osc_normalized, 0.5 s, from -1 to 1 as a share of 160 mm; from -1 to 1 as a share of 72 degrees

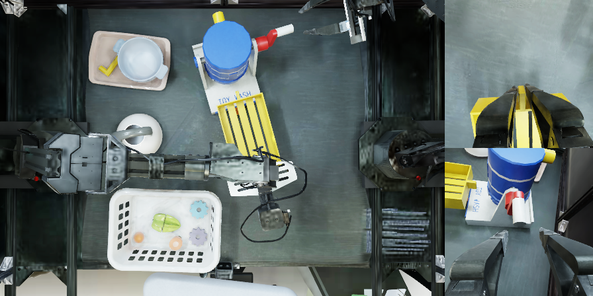R 291 -174 213, -13 85 -52, 94 26 20, 36. L -63 -89 95, -20 -13 -97, -26 96 -7, 8. Camera 8 16 870, 1 -1 -100, 0 -100 1

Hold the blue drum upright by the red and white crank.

[0.000, -0.007, 0.002, 0.001, -0.003, -0.002, -0.25, 0.038, 0.013, -0.119, 0.034, 0.008, 0.008, 1.00]
